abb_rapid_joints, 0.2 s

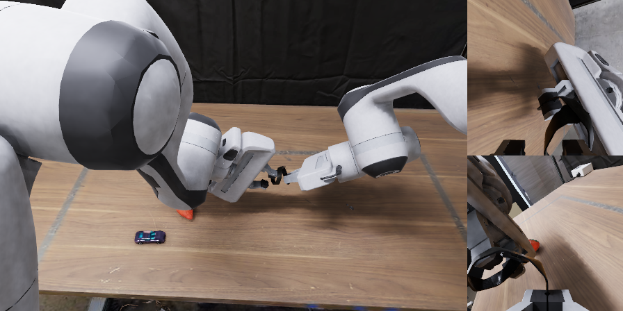R joints -31 36 35 -120 62 129 -62, 548 -84 119, 1 89 -45, 82 -26 -51, 1. L joints -18 27 3 -122 -90 120 100, 525 -30 138, 2 -90 -44, 2 -44 90, 26. Camera -4 33 714, 73 2 -69, 3 -100 0
T_ROB_R: MoveAbsJ [-30.6,36.4,35.0,-120.2,62.5,129.1,-61.8], vmax, fine, tool0;
T_ROB_R: g_MoveTo 1.0;
T_ROB_L: MoveAbsJ [-17.5,27.3,2.6,-121.7,-90.0,119.7,99.6], vmax, fine, tool0;
T_ROB_L: g_MoveTo 26.2;

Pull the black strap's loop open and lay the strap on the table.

T_ROB_R: g_MoveTo 0.0;
T_ROB_L: MoveAbsJ [-18.2,27.6,2.5,-121.3,-90.2,121.7,99.5], vmax, fine, tool0;
T_ROB_L: g_MoveTo 28.7;
